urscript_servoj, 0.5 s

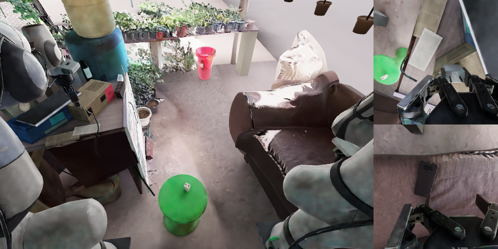R joints -39 -2 -17 -160 -4 158 30, 219 -640 417, -1 -1 -100, 99 14 -1, 87. L joints 16 22 0 -97 0 119 71, 630 506 565, -1 0 -100, 82 57 -1, 37. Camera -134 27 1126, 70 -5 -71, -10 -100 -3
servoj([-0.6738, -0.0426, -0.2893, -2.7894, -0.0663, 2.7569, 0.5282]) # right
rq_move(1) # right
servoj([0.2784, 0.3860, -0.0029, -1.6969, -0.0072, 2.0751, 1.2367]) # left
rq_move(149) # left

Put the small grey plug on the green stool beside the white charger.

servoj([0.2672, 0.3211, -0.0077, -1.6840, -0.0083, 2.0004, 1.2196]) # left
rq_move(254) # left
